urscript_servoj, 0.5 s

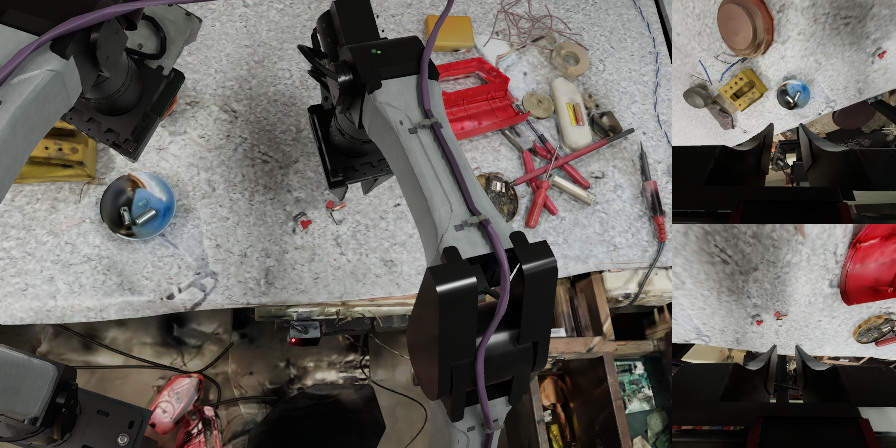R joints 32 124 110 -69 2 -1, 357 -16 87, 13 4 -99, 54 -84 4, 28. L joints 0 86 81 -69 -1 12, 285 240 168, 27 1 -96, -20 -98 -7, 40. Camera -2 -3 843, 37 -1 -93, 28 -95 13
servoj([0.5554, 2.1595, 1.9207, -1.1987, 0.0339, -0.0206]) # right
rq_move(172) # right
servoj([0.0010, 1.5092, 1.4077, -1.2000, -0.0112, 0.2143]) # left
rq_move(138) # left

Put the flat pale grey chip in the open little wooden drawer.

servoj([0.5722, 2.2578, 1.8989, -1.1501, -0.0098, -0.0511]) # right
rq_move(174) # right
servoj([0.0264, 1.3964, 1.3707, -1.1237, -0.0238, 0.2212]) # left
